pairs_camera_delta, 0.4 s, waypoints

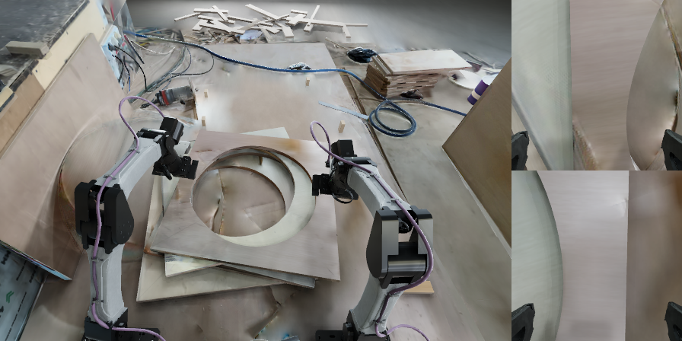R 251 73 921, 1 33 95, 99 10 -4, 90. L -262 13 953, 2 39 92, 99 12 -8, 90. Camera 886, 2 -64 -77

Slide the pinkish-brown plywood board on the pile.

R: position x=-6 y=+12 z=+32 rotation rx=-0.6 ry=+1.1 rz=+0.6 | L: position x=+10 y=+9 z=+35 rotation rx=-1.7 ry=+0.2 rz=+0.3
